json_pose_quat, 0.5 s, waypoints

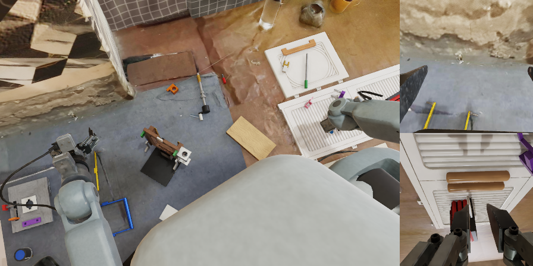R 137 -708 111, -1 -64 -76, 99 -10 6, 21. L 551 220 253, 82 -10 -56, -14 -99 -3, 101. Camera 98 18 1202, 25 -15 -96, -52 -85 0
{"right": {"position": [0.137, -0.708, 0.111], "rotation": [0.252, 0.703, 0.622, -0.233], "gripper": 0.021}, "left": {"position": [0.551, 0.220, 0.253], "rotation": [0.021, 0.881, -0.068, 0.468], "gripper": 0.101}}

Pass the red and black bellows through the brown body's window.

{"right": {"position": [0.125, -0.733, 0.102], "rotation": [0.265, 0.671, 0.635, -0.275], "gripper": 0.020}}
